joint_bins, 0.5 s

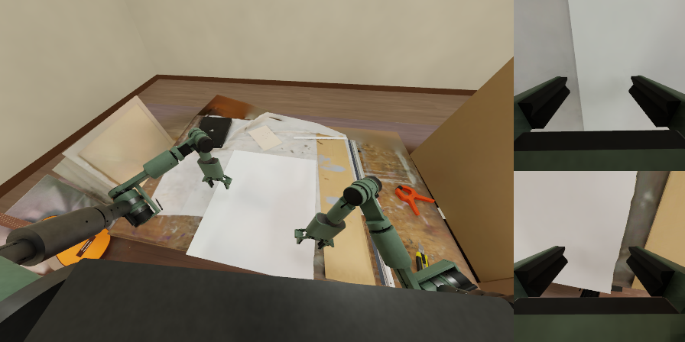R joints 113 -93 -100 -102 26 118 43, 355 -159 43, -9 20 -98, -9 -98 -19, 75. L joints 43 84 -57 -69 -41 96 -39, 613 264 40, -2 -10 -100, -13 -99 10, 75. Torso joints 629. Base. Head 5 50. Camera 104 4 778, 65 8 -76, 9 -100 -3

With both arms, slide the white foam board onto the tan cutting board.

177 141 136 196 120 107 109 255 128 128 128 128 128 128 128 255 128 128 128 128 128 128
